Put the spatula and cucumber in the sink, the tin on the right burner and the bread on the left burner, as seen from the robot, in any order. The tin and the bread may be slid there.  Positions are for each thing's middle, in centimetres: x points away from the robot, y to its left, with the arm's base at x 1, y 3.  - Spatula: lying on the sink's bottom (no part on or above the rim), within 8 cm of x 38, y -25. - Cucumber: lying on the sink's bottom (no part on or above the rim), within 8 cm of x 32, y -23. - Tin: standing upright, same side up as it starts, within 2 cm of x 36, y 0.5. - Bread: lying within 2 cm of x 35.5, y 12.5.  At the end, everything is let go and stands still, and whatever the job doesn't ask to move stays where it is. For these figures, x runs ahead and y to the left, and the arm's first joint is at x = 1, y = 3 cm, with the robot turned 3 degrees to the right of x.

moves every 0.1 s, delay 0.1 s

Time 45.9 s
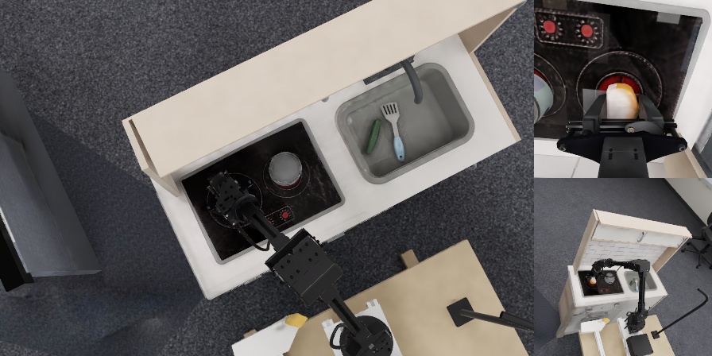C583 R484857282499600502416500446049

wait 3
R500491500
R500482500
R502473499
R504466498
R514470493
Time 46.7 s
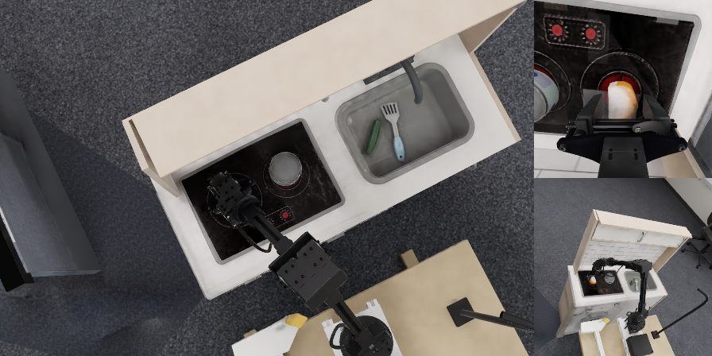C583 R484852282499600501416500446055

R521477490
R522482490
R520485494
R515488498
R513491498
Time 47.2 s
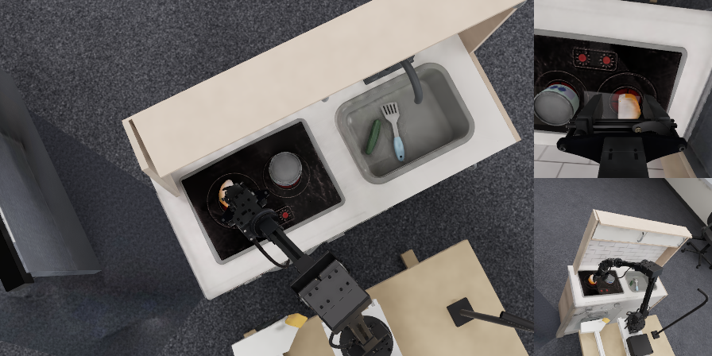C583 R492843276500600501416500446055

R512493498
R511494499
R510494500
R509494501
R508495501
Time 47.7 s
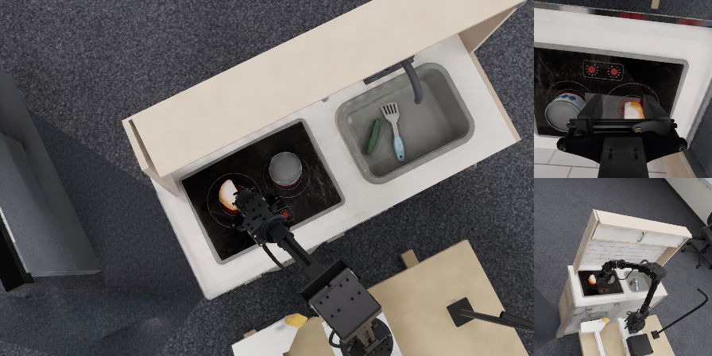C583 R497842273501600500416501446055

R508495500
R507495500
R505496502
R503497503
R502497503
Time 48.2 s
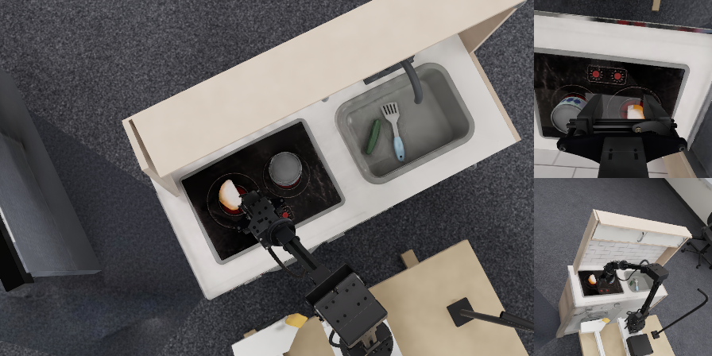C583 R499841272501600500416501446055

R502497503
R502497503
R502498502
R501499501
hold
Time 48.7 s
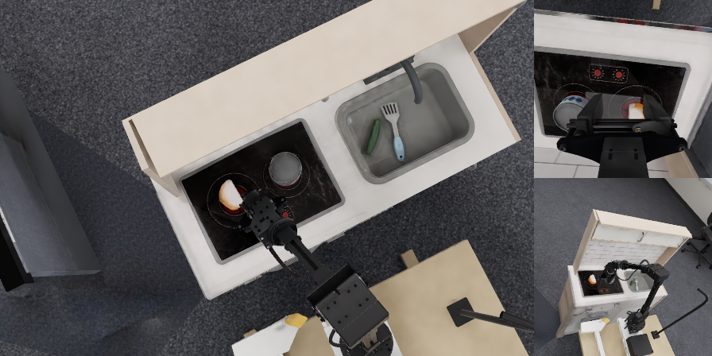C583 R499840272500600501416501446055

hold
hold
hold
hold
hold
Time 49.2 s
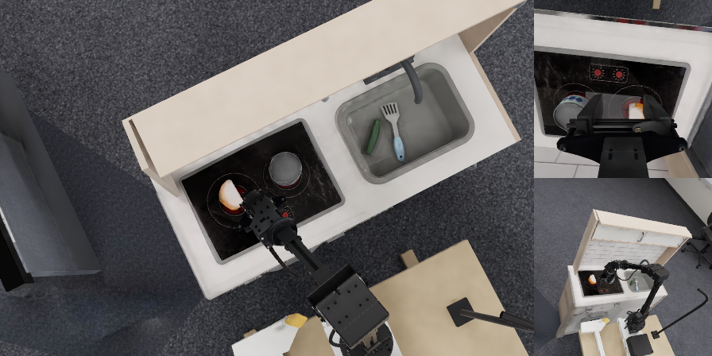C583 R499840273500600501416501446055

hold
hold
hold
hold
hold
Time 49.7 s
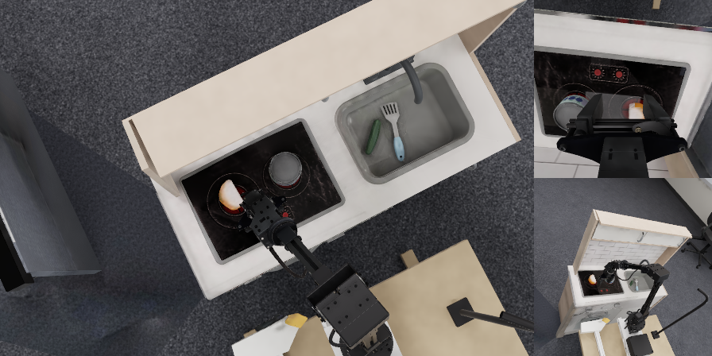C583 R499840273500600501416501446055

hold
hold
hold
hold
hold
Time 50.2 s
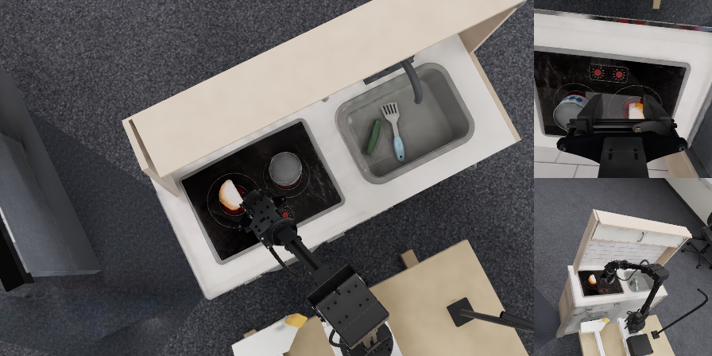C583 R499840273500600501416501446055

done
